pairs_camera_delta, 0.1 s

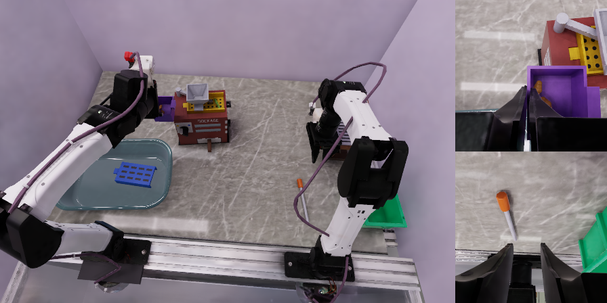R 293 20 835, -1 58 81, 100 -2 2, 29. L -217 -143 766, 3 -50 87, 100 2 -2, 3. Camera 849, 1 -50 -87

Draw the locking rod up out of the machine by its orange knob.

R: position x=+16 y=-20 z=-4 rotation rx=+5.4 ry=+0.0 rz=-1.2 grip=+1 | L: position x=+15 y=+28 z=-11 rotation rx=-3.0 ry=-1.1 rz=-0.3 grip=-3
